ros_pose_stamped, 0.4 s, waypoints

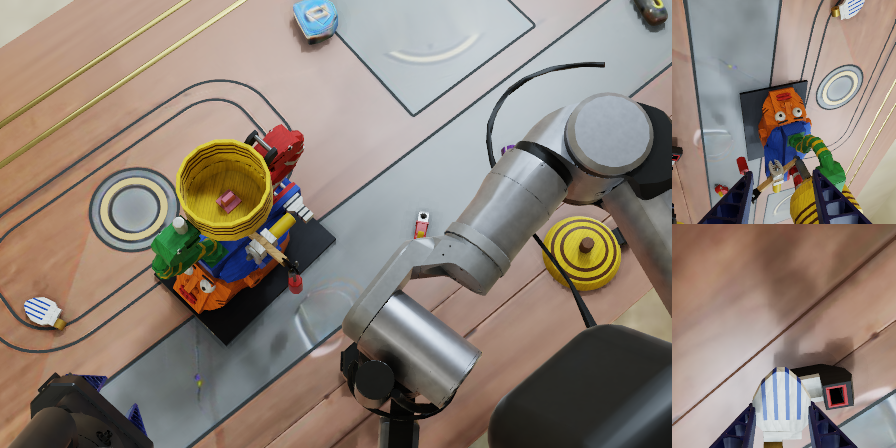R 268 -3 69, 0 -1 -100, 65 76 -1, 33. L 397 257 276, 38 -24 -89, 92 17 35, 39. Camera 142 183 1201, 26 -21 -94, -63 -78 0
right_pose: {position: {x: 0.2676, y: -0.0028, z: 0.0692}, orientation: {x: 0.347, y: 0.938, z: -0.003, w: 0.001}}
right_gripper: {position: 0.0331}
left_pose: {position: {x: 0.3970, y: 0.2568, z: 0.2756}, orientation: {x: 0.644, y: 0.729, z: 0.039, w: 0.230}}
left_gripper: {position: 0.0392}

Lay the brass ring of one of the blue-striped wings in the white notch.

right_pose: {position: {x: 0.2700, y: 0.0069, z: 0.0631}, orientation: {x: 0.297, y: 0.955, z: -0.003, w: 0.000}}
right_gripper: {position: 0.0000}
left_pose: {position: {x: 0.3971, y: 0.2567, z: 0.2757}, orientation: {x: 0.644, y: 0.729, z: 0.039, w: 0.229}}
left_gripper: {position: 0.0378}
